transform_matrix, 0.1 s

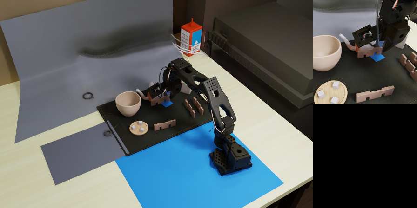R 294 82 43, 21 5 -98, -97 -12 -21, 15. Camera -517 393 758, 71 -23 -66, -31 -95 0
matrix: 0.126 -0.970 0.210 0.294 -0.992 -0.117 0.050 0.082 -0.024 -0.215 -0.976 0.043; gripper: 0.015

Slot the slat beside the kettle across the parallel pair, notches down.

matrix: 0.128 -0.968 0.218 0.299 -0.991 -0.120 0.053 0.079 -0.025 -0.222 -0.975 0.050; gripper: 0.014
